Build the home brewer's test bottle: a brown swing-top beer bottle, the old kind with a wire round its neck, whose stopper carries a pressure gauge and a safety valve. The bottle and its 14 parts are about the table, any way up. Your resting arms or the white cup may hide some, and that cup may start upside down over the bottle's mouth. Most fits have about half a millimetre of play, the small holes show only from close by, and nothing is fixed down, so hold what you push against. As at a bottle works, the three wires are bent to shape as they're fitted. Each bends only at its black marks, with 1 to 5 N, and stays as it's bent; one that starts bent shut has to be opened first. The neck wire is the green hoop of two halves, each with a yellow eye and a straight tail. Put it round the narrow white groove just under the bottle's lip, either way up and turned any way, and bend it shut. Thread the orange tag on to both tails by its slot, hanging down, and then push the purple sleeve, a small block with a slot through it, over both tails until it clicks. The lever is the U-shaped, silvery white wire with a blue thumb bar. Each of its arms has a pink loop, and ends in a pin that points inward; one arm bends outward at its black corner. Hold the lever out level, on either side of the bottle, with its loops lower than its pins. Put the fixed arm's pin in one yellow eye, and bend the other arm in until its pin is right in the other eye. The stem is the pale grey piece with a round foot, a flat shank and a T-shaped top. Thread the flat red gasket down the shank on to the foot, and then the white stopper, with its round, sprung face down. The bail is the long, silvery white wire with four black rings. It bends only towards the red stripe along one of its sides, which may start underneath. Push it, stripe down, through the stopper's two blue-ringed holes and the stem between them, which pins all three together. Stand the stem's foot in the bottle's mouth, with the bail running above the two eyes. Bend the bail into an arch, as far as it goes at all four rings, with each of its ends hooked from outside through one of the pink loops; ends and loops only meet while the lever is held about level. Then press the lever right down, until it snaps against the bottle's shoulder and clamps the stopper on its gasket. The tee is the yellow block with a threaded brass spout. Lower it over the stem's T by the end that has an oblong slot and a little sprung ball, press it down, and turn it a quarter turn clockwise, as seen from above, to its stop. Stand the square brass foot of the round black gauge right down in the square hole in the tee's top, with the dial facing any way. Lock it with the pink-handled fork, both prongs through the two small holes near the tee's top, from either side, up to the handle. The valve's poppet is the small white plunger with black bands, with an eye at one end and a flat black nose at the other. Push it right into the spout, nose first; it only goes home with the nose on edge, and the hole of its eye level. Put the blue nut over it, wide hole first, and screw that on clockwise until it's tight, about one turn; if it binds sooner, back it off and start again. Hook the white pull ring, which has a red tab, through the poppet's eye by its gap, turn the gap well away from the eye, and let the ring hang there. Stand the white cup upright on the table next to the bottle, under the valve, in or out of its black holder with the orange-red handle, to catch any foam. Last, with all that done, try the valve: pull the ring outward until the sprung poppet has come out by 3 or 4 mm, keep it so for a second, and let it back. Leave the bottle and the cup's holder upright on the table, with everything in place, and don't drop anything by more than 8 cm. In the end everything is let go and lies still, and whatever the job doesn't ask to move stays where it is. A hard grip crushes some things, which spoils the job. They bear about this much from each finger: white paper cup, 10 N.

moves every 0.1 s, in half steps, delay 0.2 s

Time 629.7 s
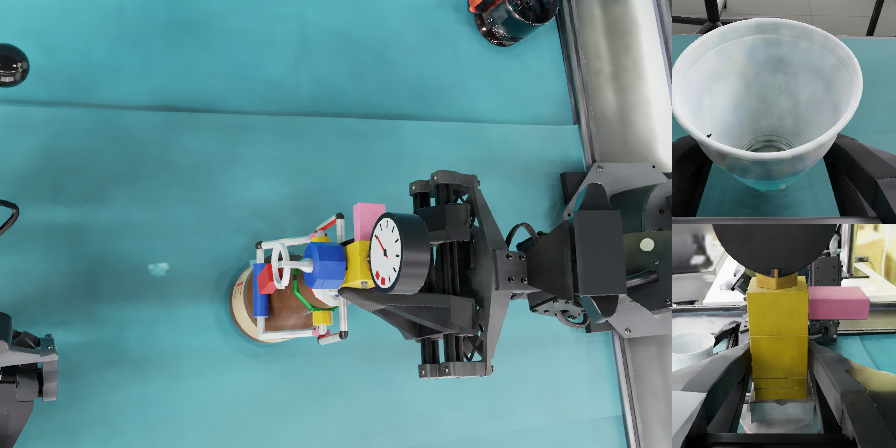C565 R550624275401490497497501600026 L490667236507532406400499493053

L496496500
L496498500
L496498500
hold
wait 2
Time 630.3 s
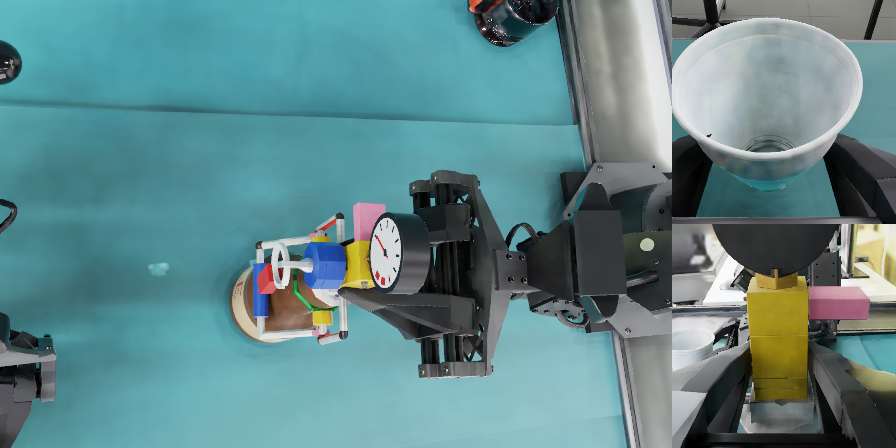C565 R550624275401490497497501600026 L490667235506532405400499493053

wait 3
L550490499494468497500
L597480496488436495500
L623480515489418493500
L625484532490412495500
L614492561494410499500
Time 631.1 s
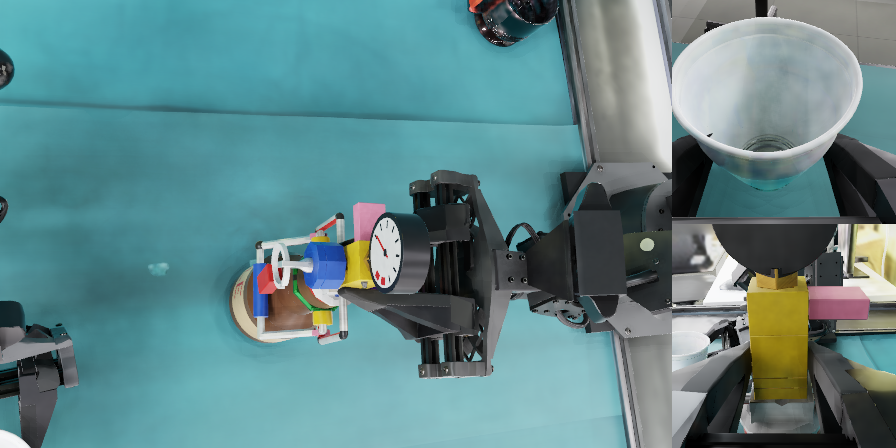C565 R550624275401490497497501600026 L500664235529527408405499470053

L602498577498410502500
L585508610502404504500
L570514630501398506500
L544520633503406510500
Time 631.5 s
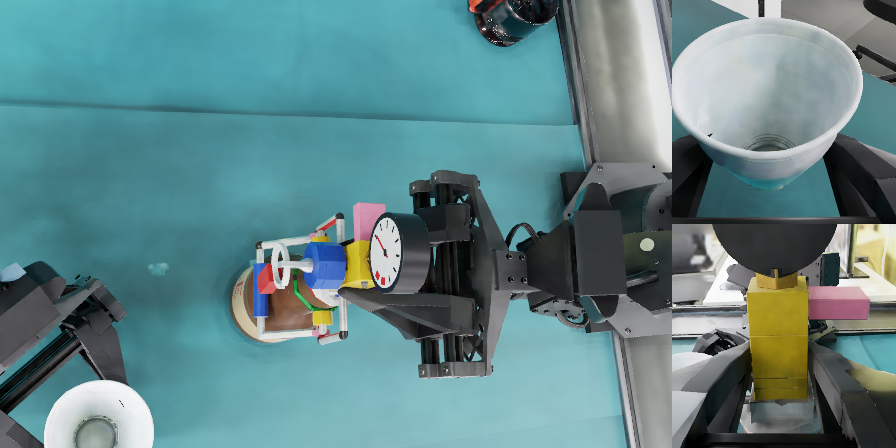C565 R550624275401490497497501600026 L521663248578524442440498420053

L522524627505416513500
L512520596503440508500
L511516564503460506500
L519516532502480504500
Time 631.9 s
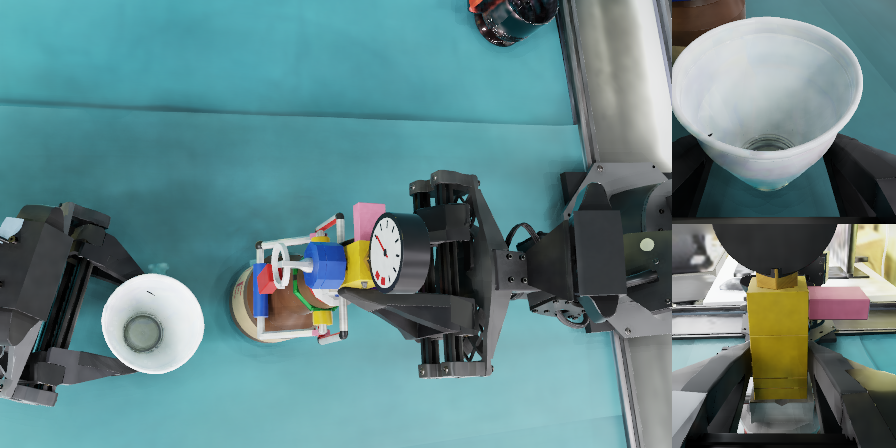C565 R550624275401490497497501600026 L527666268594529483484497401053

L529516511502494504500
L526512503
L516508500
L510506499
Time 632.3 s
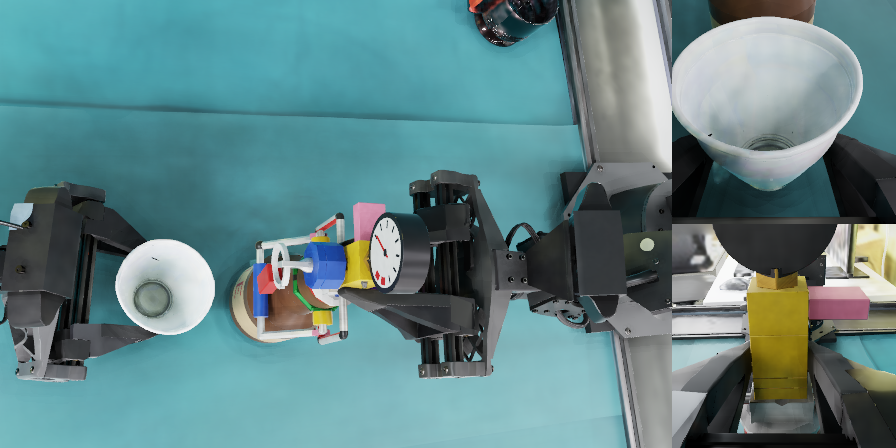C565 R550624275401490497497501600026 L529668274595532496496497400053

L508504499
L508504499
L506504499
L506502499
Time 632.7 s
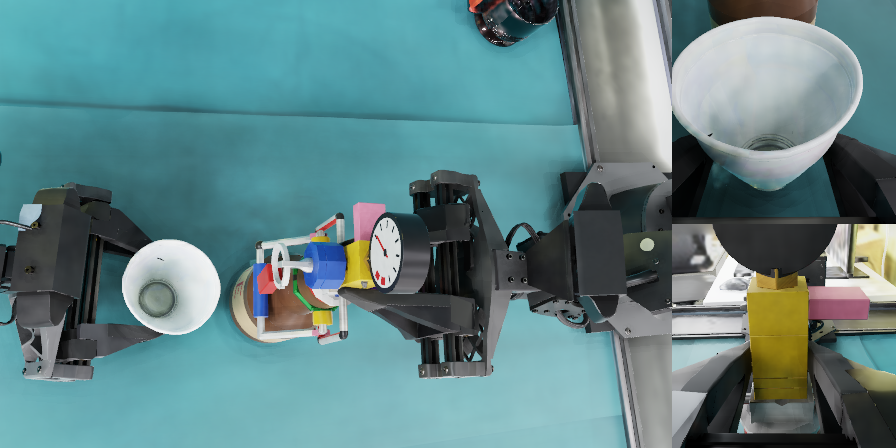C565 R550624275401490497497501600026 L530668274595532496496497400053

hold
hold
hold
hold
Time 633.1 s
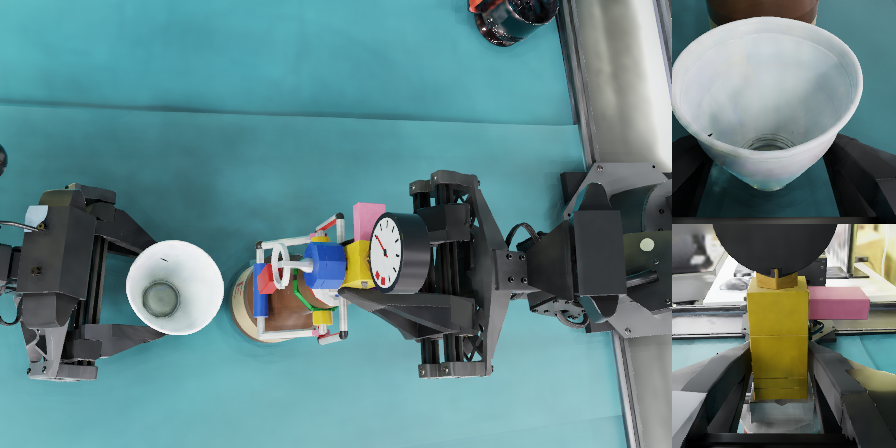C565 R550624275401490497497501600026 L531669274595532496496498400053

hold
L508502499
L516504500
L514504500
L512504501
L514504500
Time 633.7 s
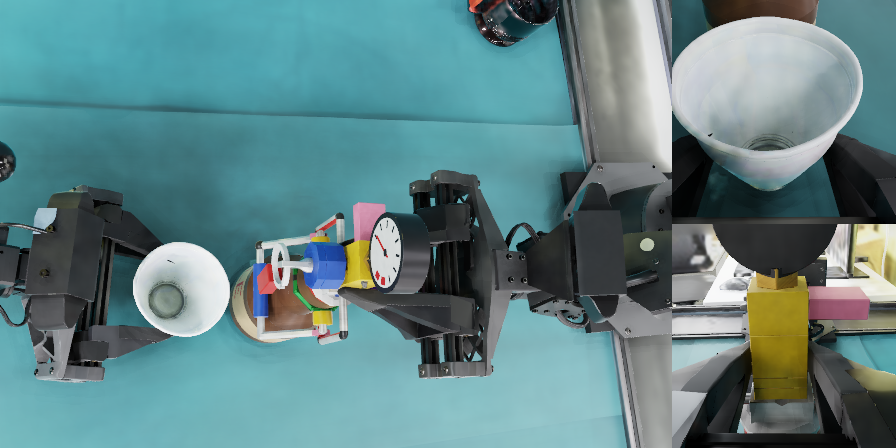C565 R550624275401490497497501600026 L532669274595532495496498400053

L512504501
L512502501
L510502501
L510502503
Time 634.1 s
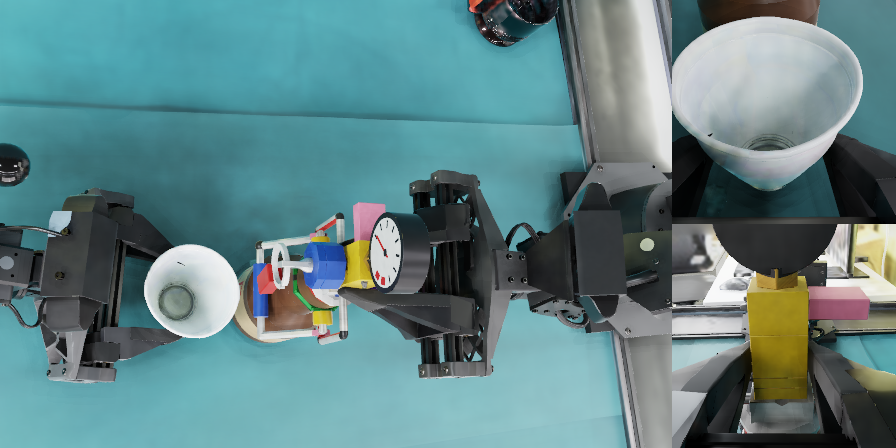C565 R550624275401490497497501600026 L534670274595532495496498400053

L510502503
L506502503
L502504502
hold
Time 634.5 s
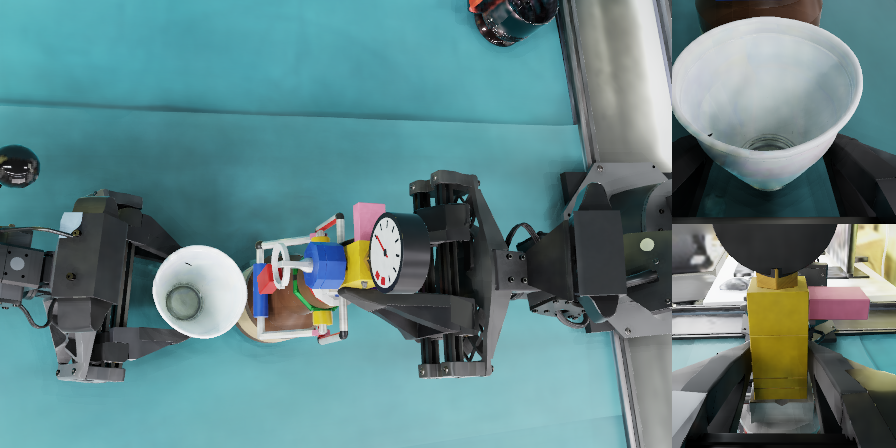C565 R550624275401490497497501600026 L536670274595532495496498400053

hold
hold
hold
hold
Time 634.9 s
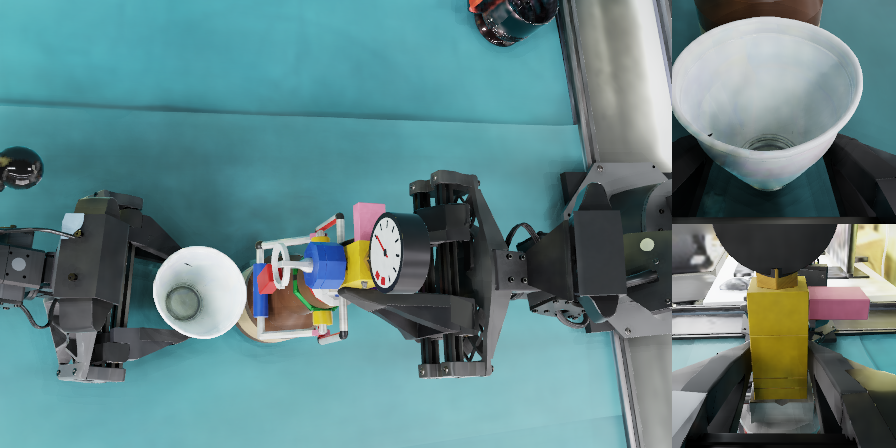C565 R550624275401490497497501600026 L536671274594533495496498400053

hold
hold
L502500500500500500515
L502500500500500500515
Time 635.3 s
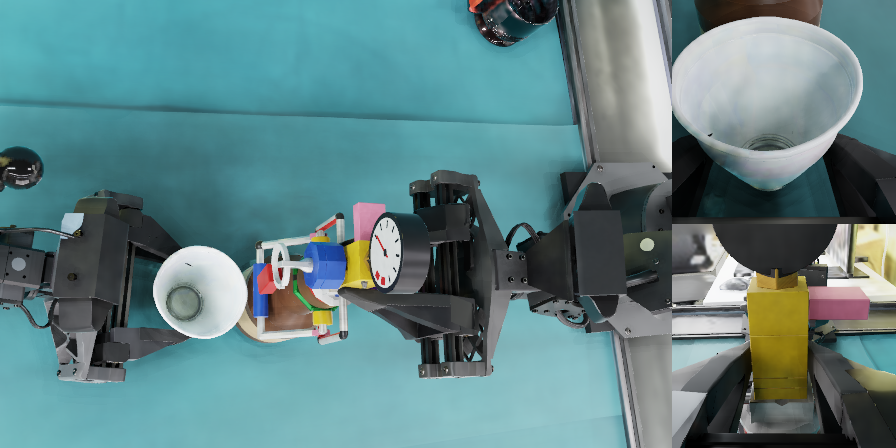C565 R550624275401490497497501600026 L536671274595532495496498400053

L502500500500500500509
hold
hold
hold
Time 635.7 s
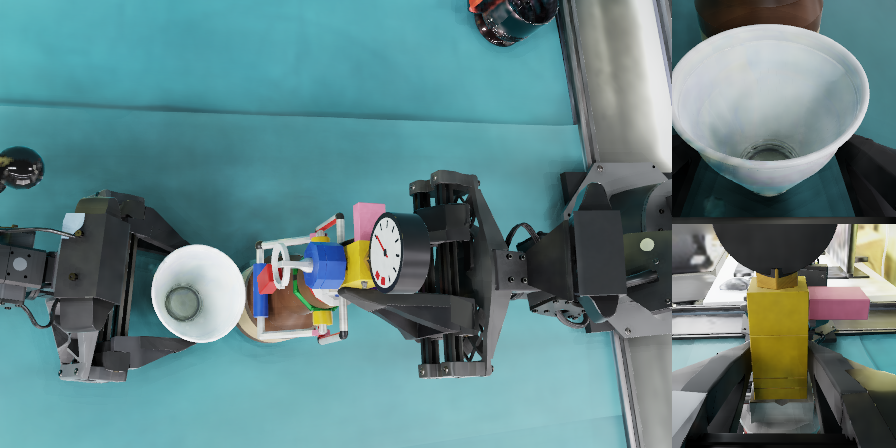C565 R550624275401490497497501600026 L536671274595532495496498400067

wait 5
L488496501
L478492502
L468486501
L462480502
L453474505
L445472506
L439460507
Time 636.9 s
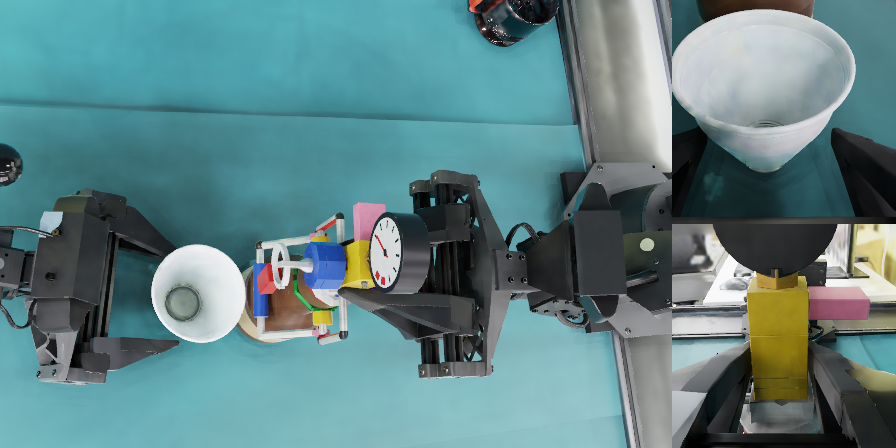C565 R550624275401490497497501600026 L532670273594533495495498400067

L435454505
L451440507502498498496
L467430508506496499500
L501404508507492495495
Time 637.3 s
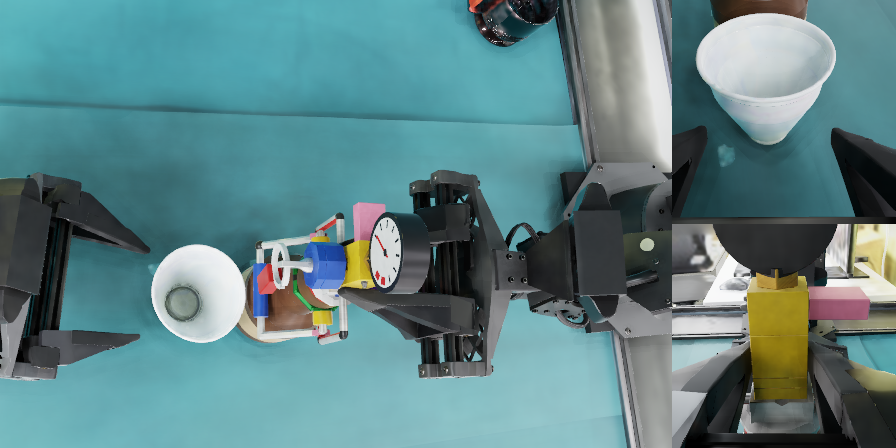C565 R550624275401490497497501600026 L522662274595532495495499400067

L525386507505488492495
L541380494499490490495
L544386487495494489495
L560424488497498494495
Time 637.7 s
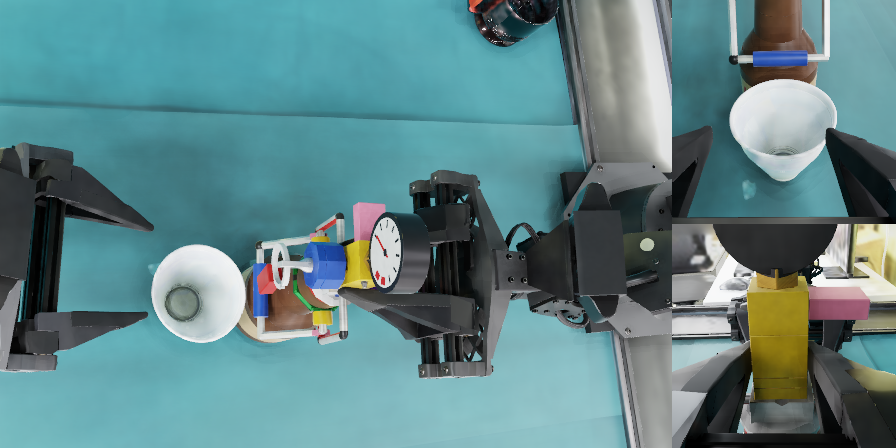C565 R550624275401490497497501600026 L523646276596528501501501400060

L577458494498500496495
L557484496500500498495
L528494497500500500495
L510494497500500500495
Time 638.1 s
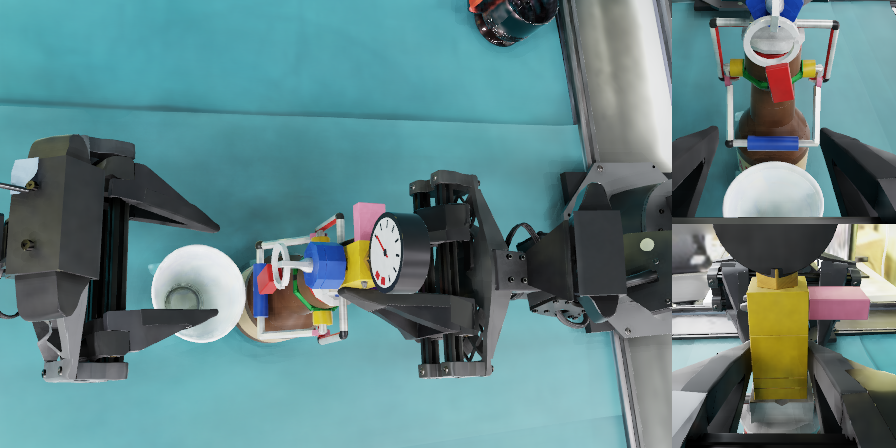C565 R550624275401490497497501600026 L534634275597525503503499400053

L506496497500500500495
L506496497502502498495
L507494495502502498495
L504498496500502498495
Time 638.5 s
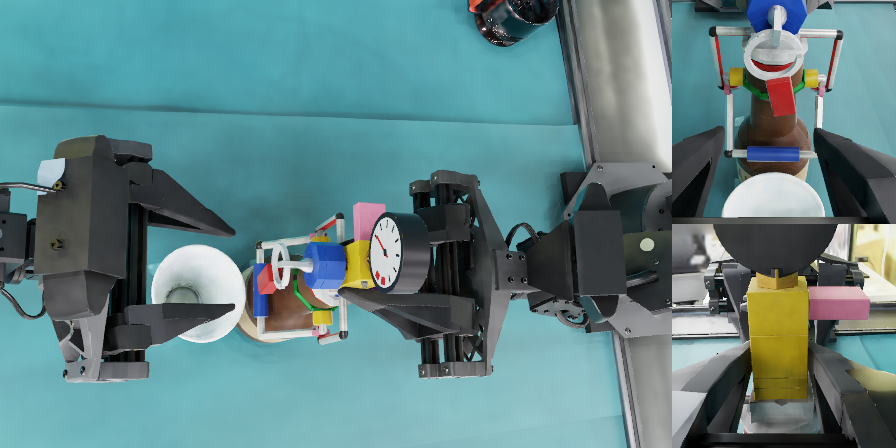C565 R550624275401490497497501600026 L535634275597526503504499400047

L502498498500500498495
L500498500500500500495
L500500500500500500495
L500498500500500500495
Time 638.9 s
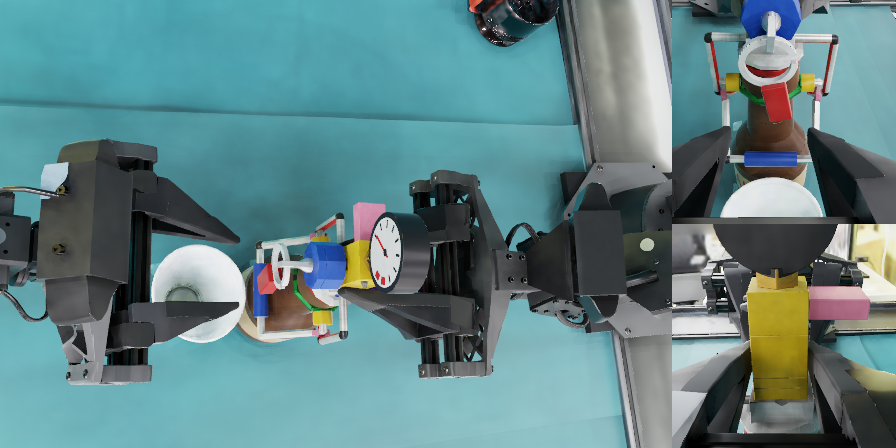C565 R550624275401490497497501600026 L535633274597525503503499400040

L500498502500500500495
hold
hold
hold
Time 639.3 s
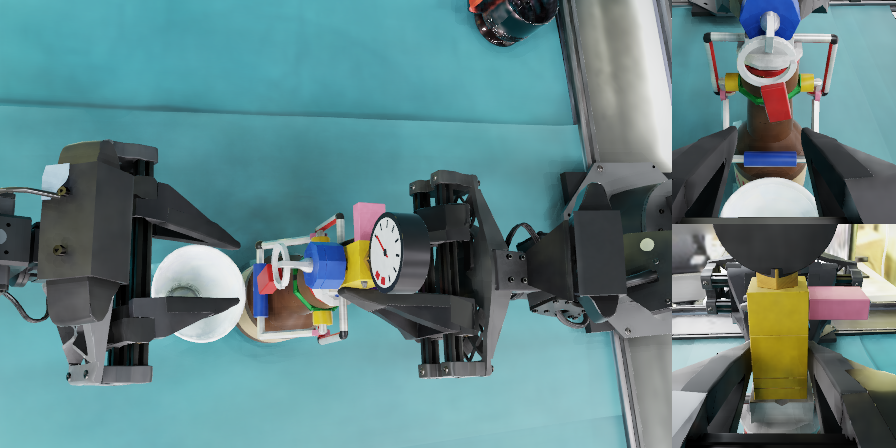C565 R550624275401490497497501600026 L535633274597525502503500400034

hold
L502498502
L506500503
L510500503500498498500
L513504505
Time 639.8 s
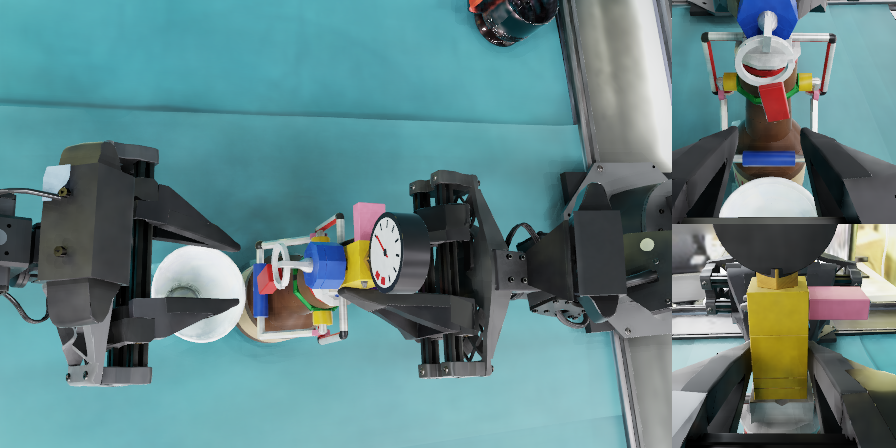C565 R550624275401490497497501600026 L535633274597525502502500400033

L520508504
L522510504
L520508502
L518508504
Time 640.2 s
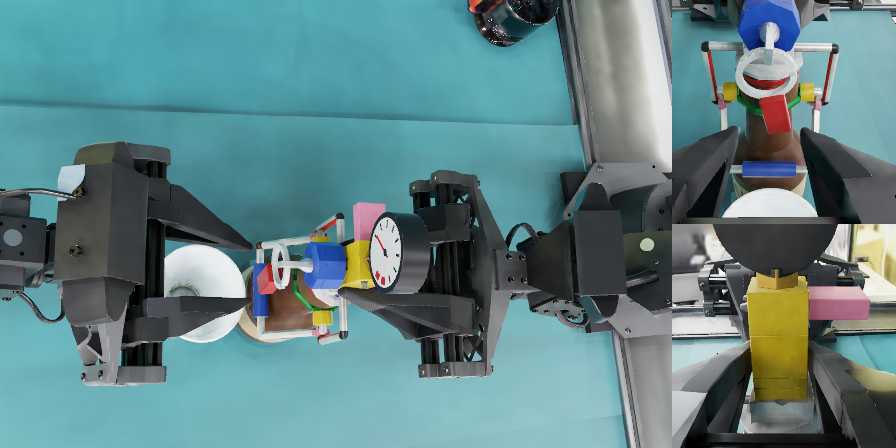C565 R550624275401490497497501600026 L538633274597524502503499400033

L514506503
L514508503
L514508503
L514508503
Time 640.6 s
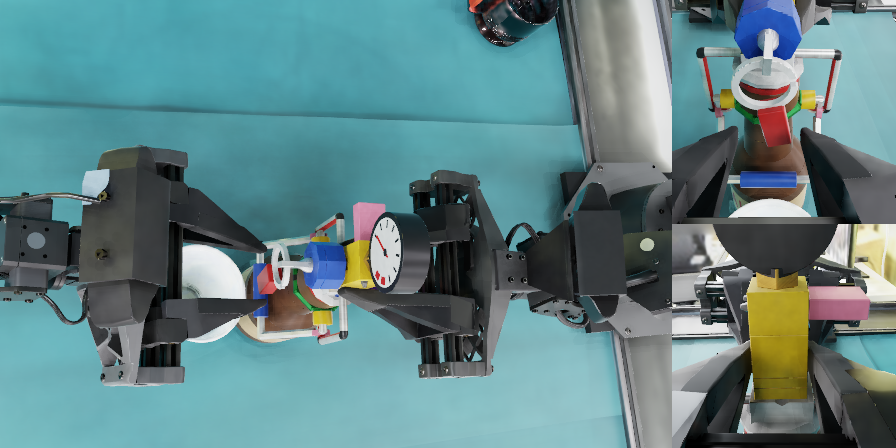C565 R550624275401490497497501600026 L541634274597524502503499400033

L508506505
L504504504
L502502504
L502504504
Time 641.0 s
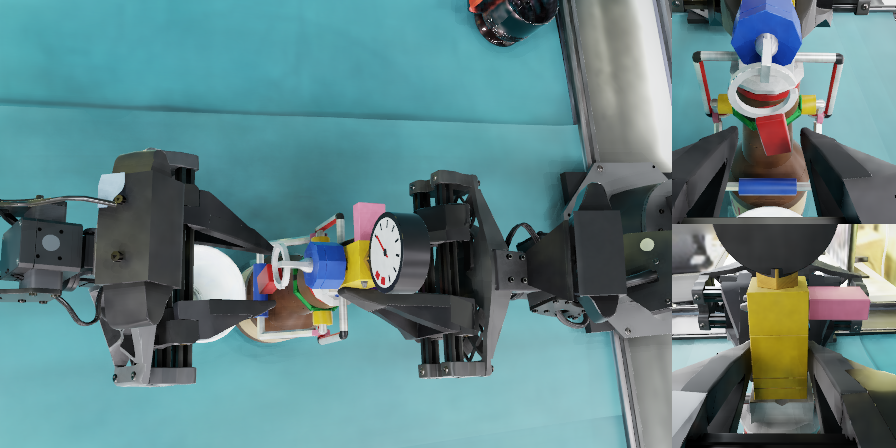C565 R550624275401490497497501600026 L542634274597524502503499400033

L502504504
L502504504
L502502504
hold
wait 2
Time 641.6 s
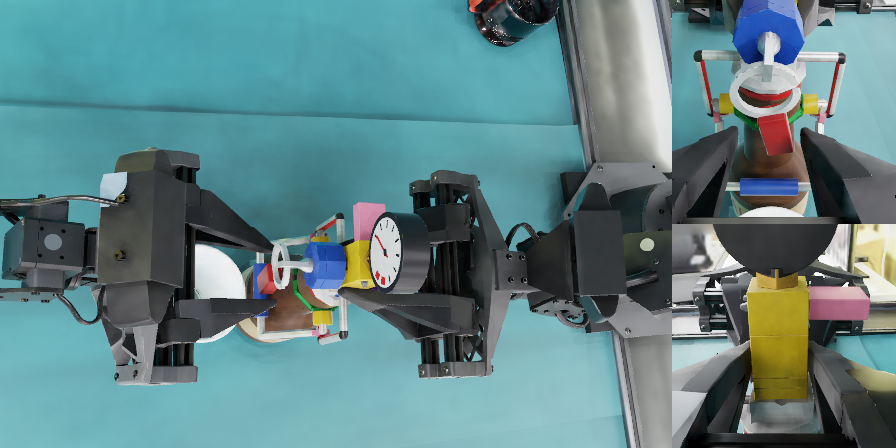C565 R550624275401490497497501600026 L543635274597524503503499400033

hold
L500500500500500500495
L500500500500500500495
L500500500500500500490
L500500500500500500490
L500500500500500500490
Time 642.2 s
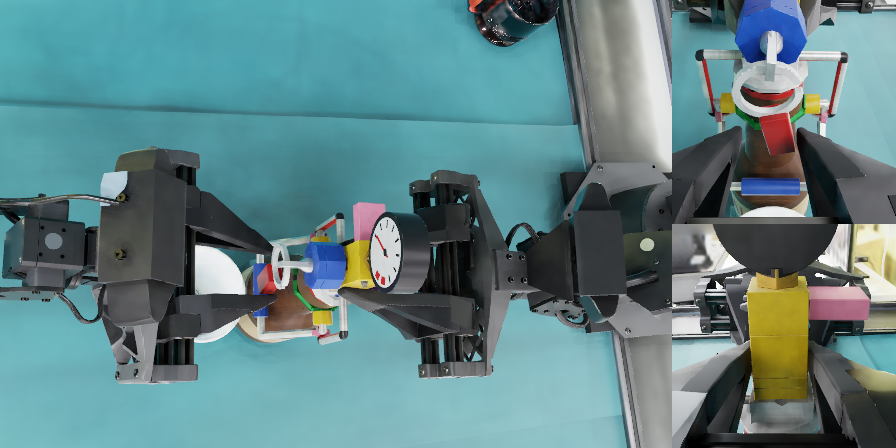C565 R550624275401490497497501600026 L543635275597524503503499400027

L500500500500500500490
L500500500500500500491
L500500500500500500493
L500500500500500500494
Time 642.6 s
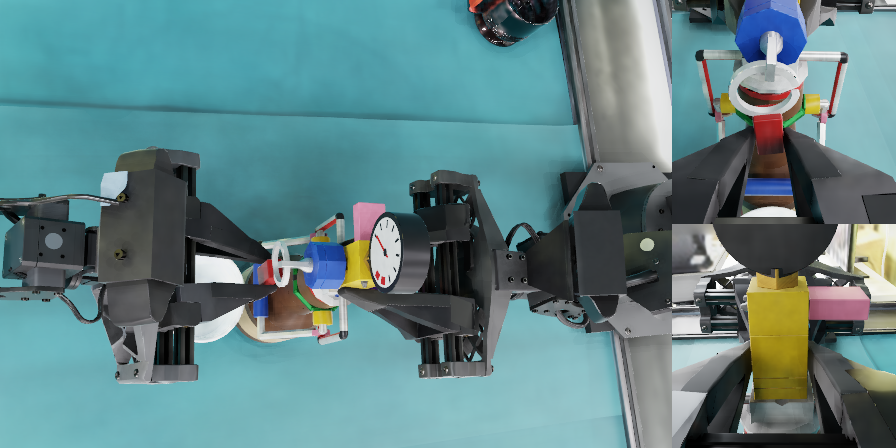C565 R550624275401490497497501600026 L543635275597524503503499400013

L500500500500500500495
L500500500500500500495
L500500500500500500505
hold
hold
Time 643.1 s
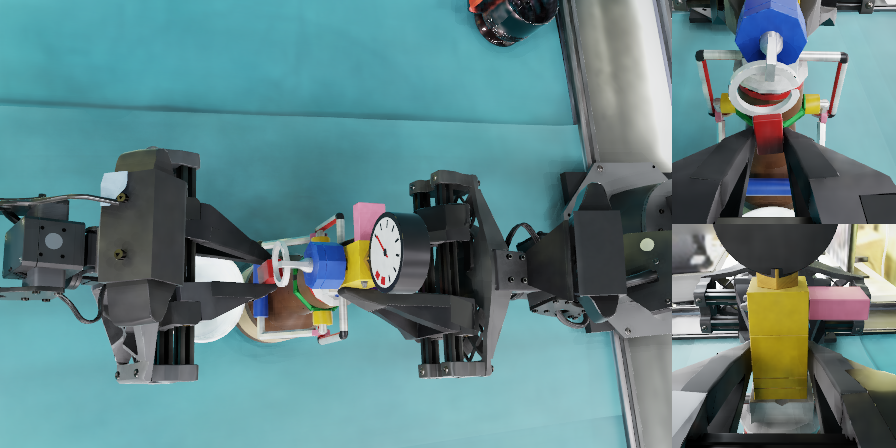C565 R550624275401490497497501600026 L543635275597524503503499400013

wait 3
L498498500
L496500498
L490500499
L482498498
L482500496
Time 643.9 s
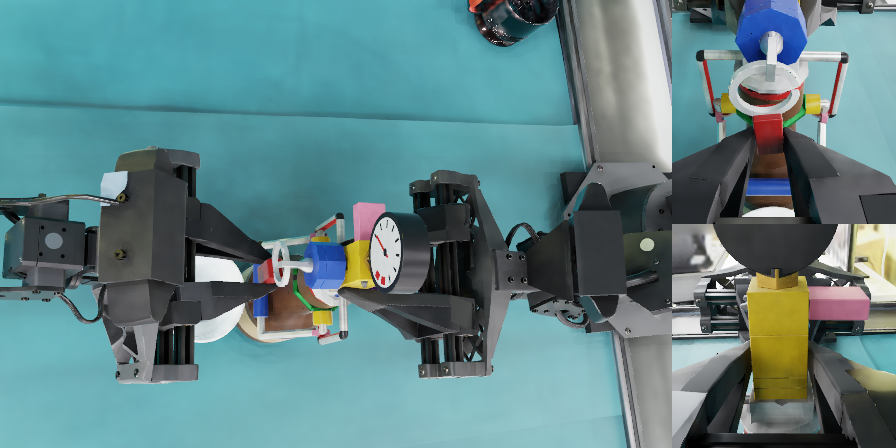C565 R550624275401490497497501600026 L543635275597524503503500400013

L484500496
L480498496
L476496495
L474494495
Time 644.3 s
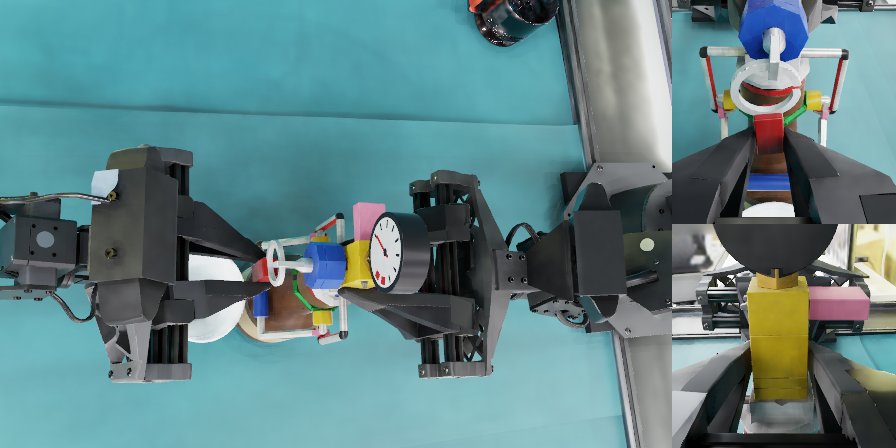C565 R550624275401490497497501600026 L541635275597524503504500400013

L474494495
L474492495
L474490495
L477488493
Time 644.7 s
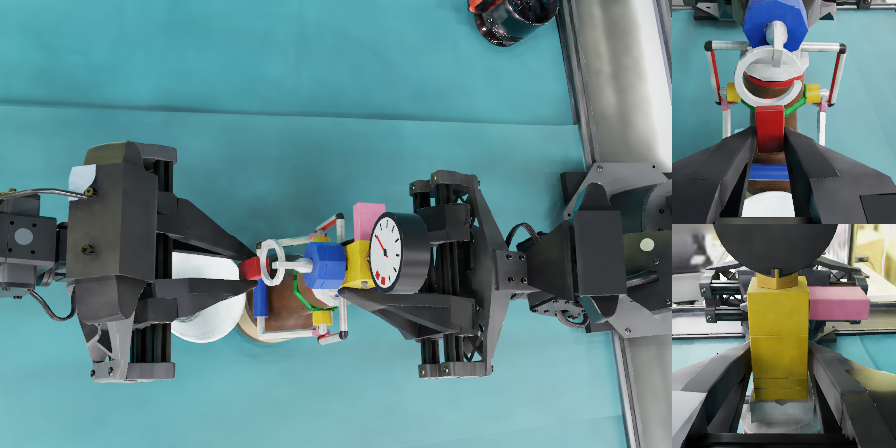C565 R550624275401490497497501600026 L538634275597524503504499400013

L477486493
L479484494
L481482494
L481480494
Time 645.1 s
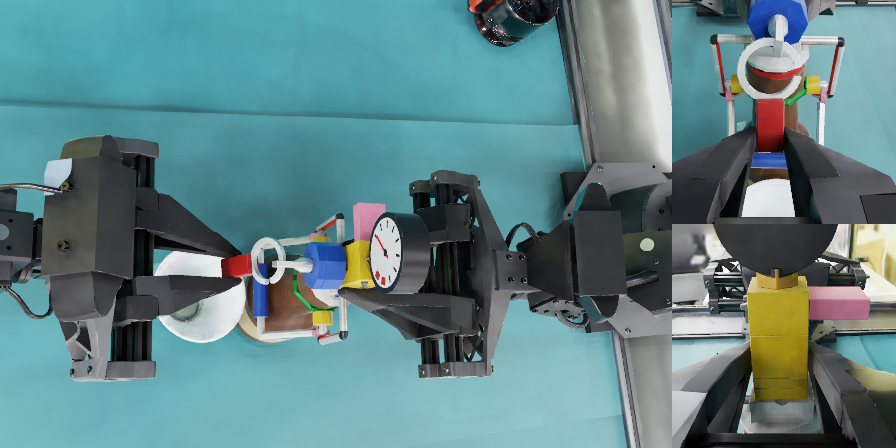C565 R550624275401490497497501600026 L535632275597525504504500400013

L483478492
L485476492
L487474491
L487472493
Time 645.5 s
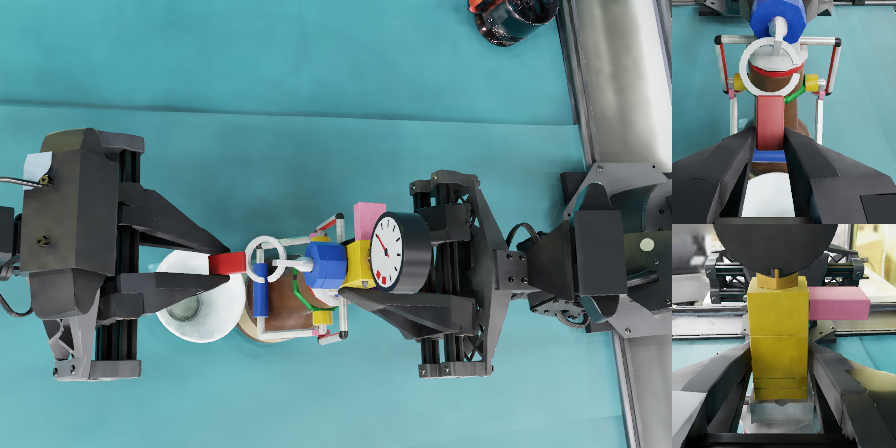C565 R550624275401489497497501600026 L533631275597526504504500400013

L489470491
L489470491
L493470491
L495472489
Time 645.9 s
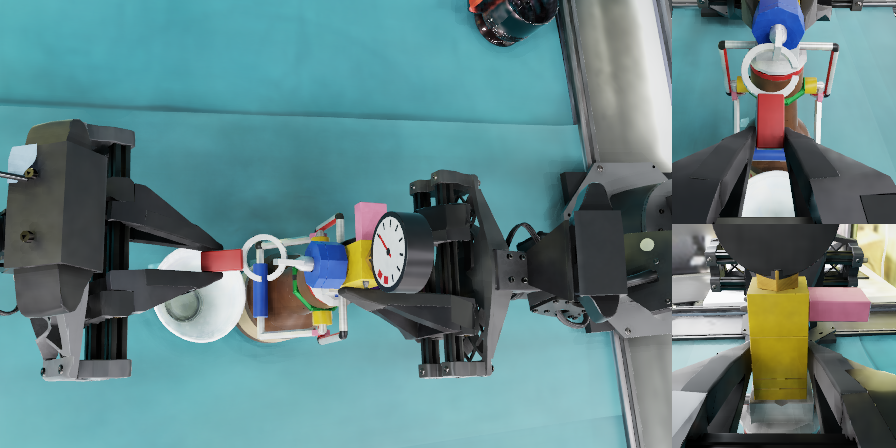C565 R550624275401489497497501600026 L531628275596526504504500400013

L497474490
L497482490
L495484489
L495488489
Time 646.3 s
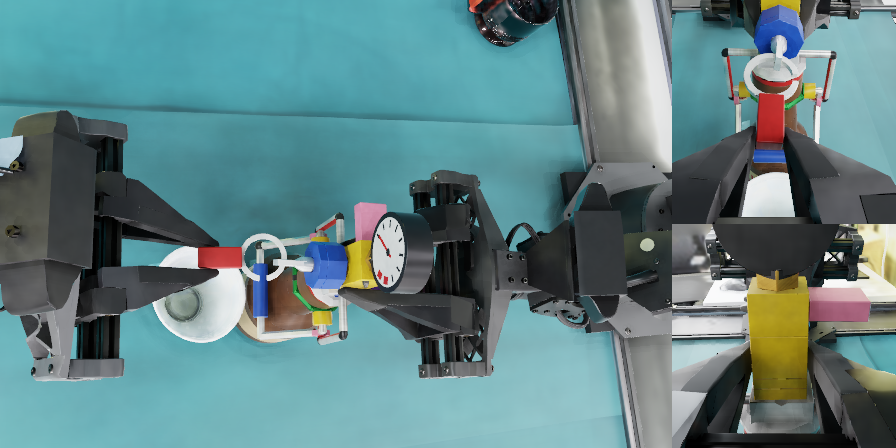C565 R550624275401489497497501600026 L530626275597526504505500400013

L495488489
L495492489
L495494489
L497496490
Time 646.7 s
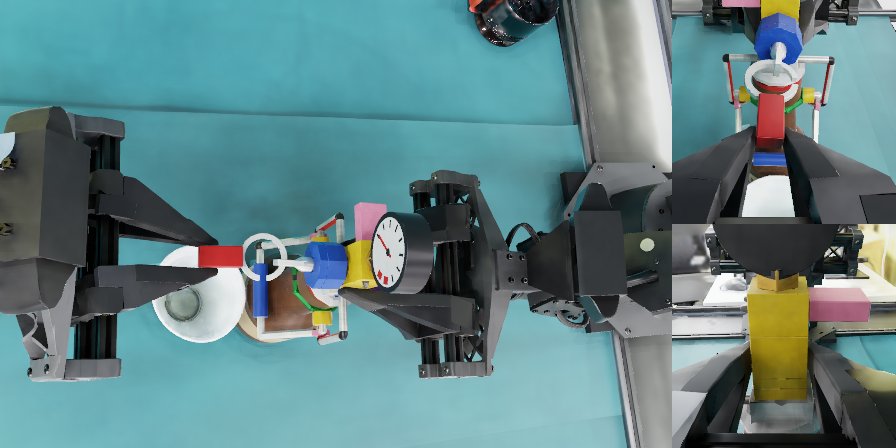C565 R550624275401489497497501600026 L529624275597525504505499400013

L497498490
L497498490
L497498490
L497500492
L499500494
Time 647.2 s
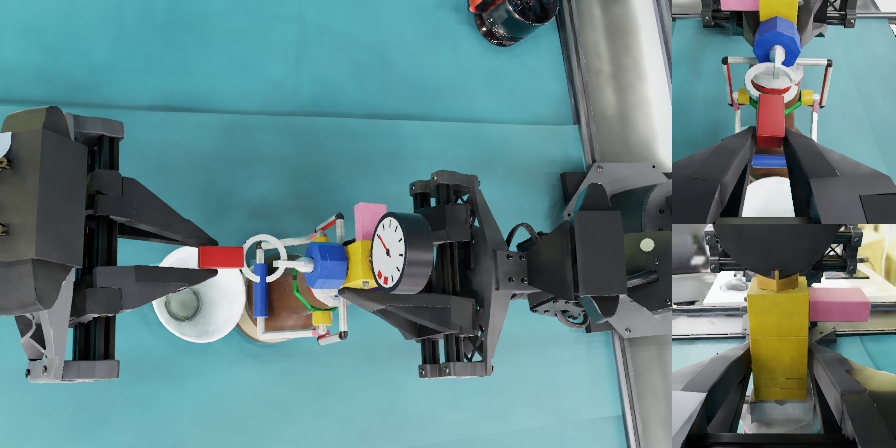C565 R550624275401489497497501600026 L529624274597524504504499400013

L498500496
hold
hold
hold
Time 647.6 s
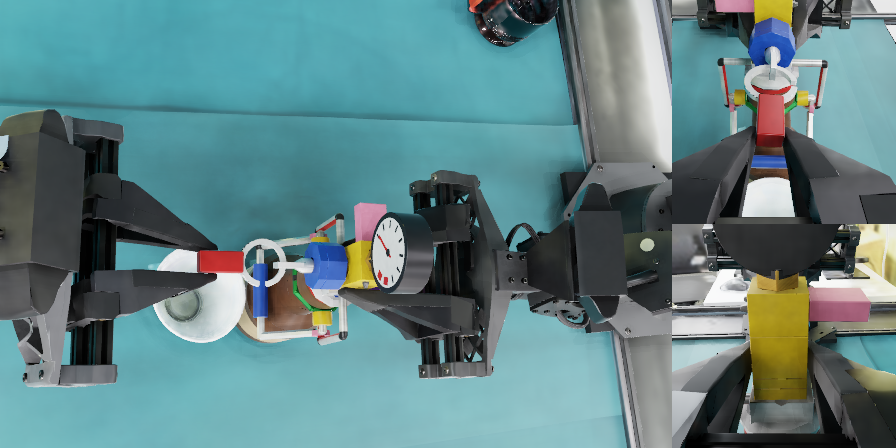C565 R550624275401489497497501600026 L529623274597524503503499400013

hold
hold
hold
hold
L502504500
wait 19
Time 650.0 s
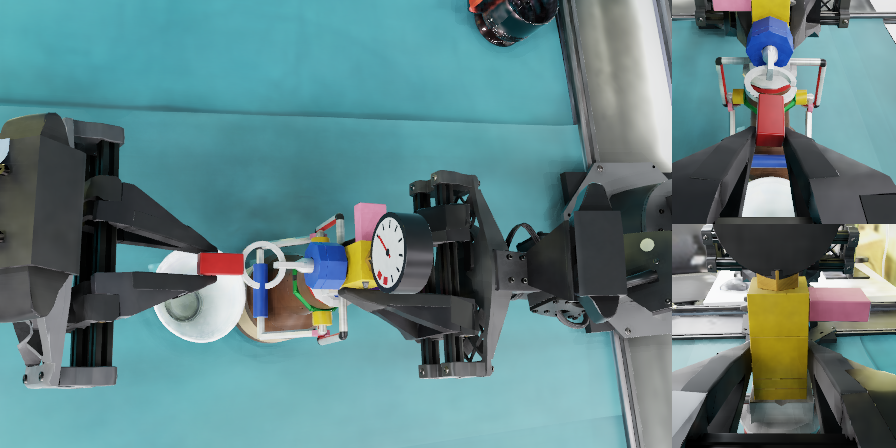C565 R550624275401490497497501600025 L529624273597524503503500400013

hold
hold
hold
hold
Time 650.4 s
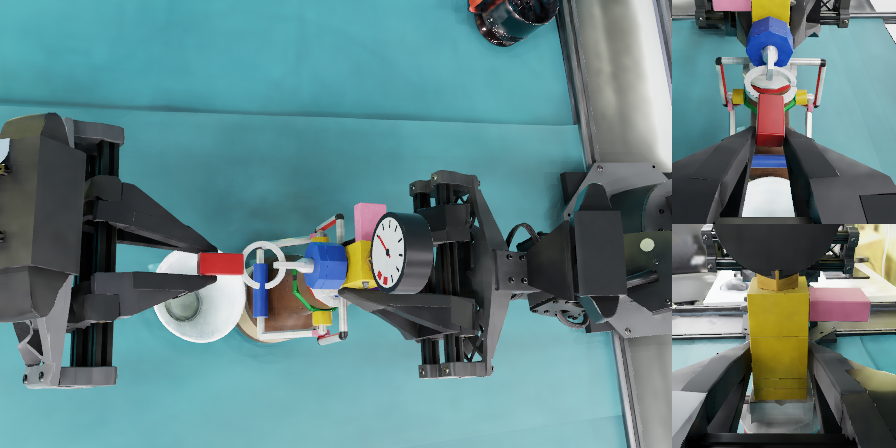C565 R550624275401490497497501600025 L529624273597524503503500400013

hold
hold
hold
hold
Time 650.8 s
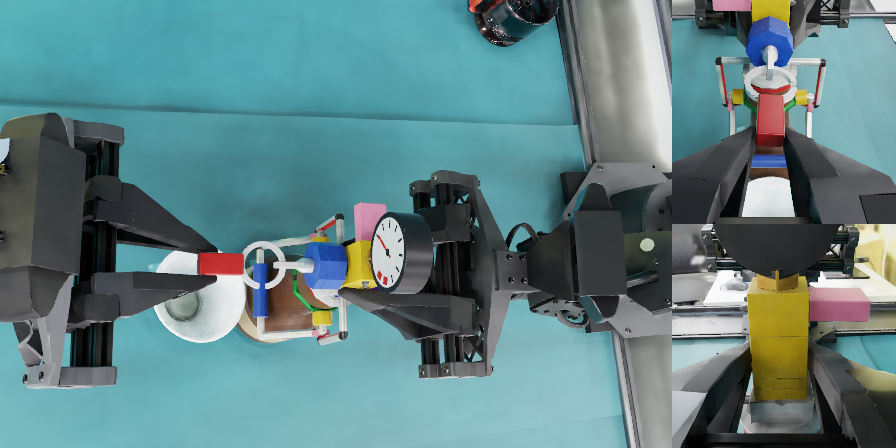C565 R550624275401490497497501600025 L529624273597524503503500400013

L502500500500500500490
L504498500
L506498499
L506496499
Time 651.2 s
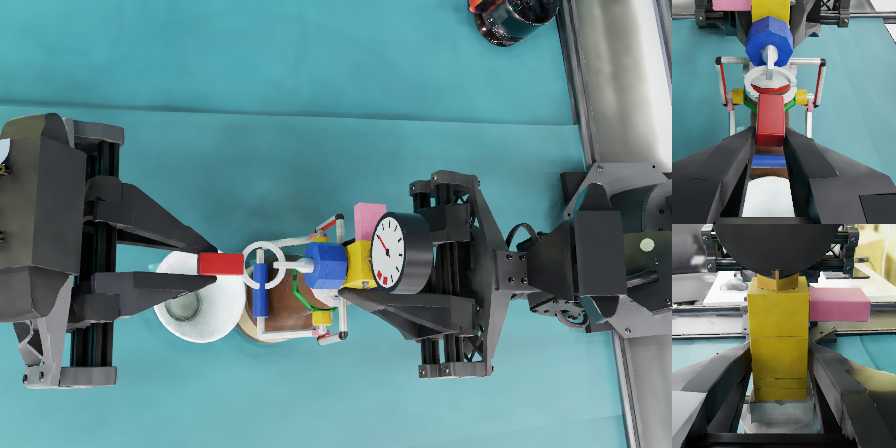C565 R550624275401490497497501600025 L529624273597524503503499400013

L506500499
L504502502
L504508502
L506516503
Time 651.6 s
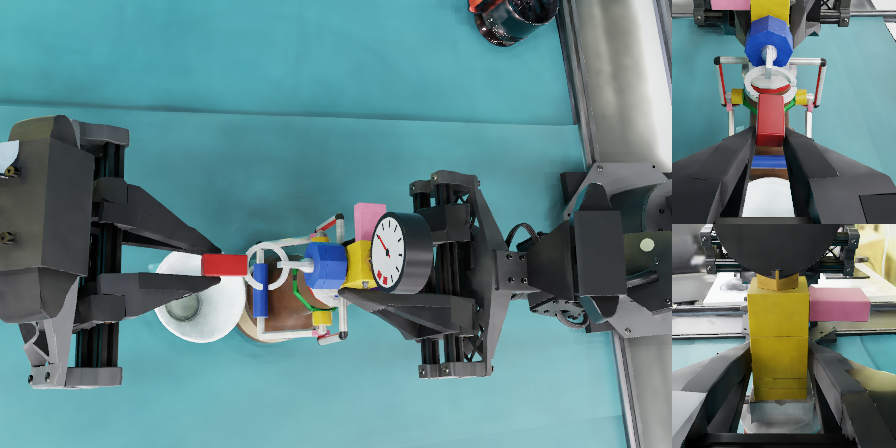C565 R550624275401490497497501600025 L530624273597525503503499400013

L508520505
L509524507
L511526509
R496500504 L513528511
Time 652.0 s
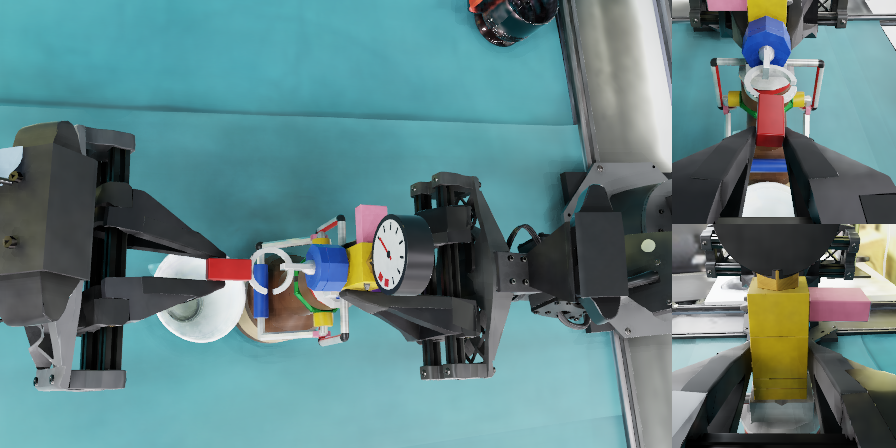C565 R551624274401490497496501600025 L531626273597523502502499400013

R498500504 L513524511
R496500504 L515520512
R498500502 L517518512
R498500502 L519516510
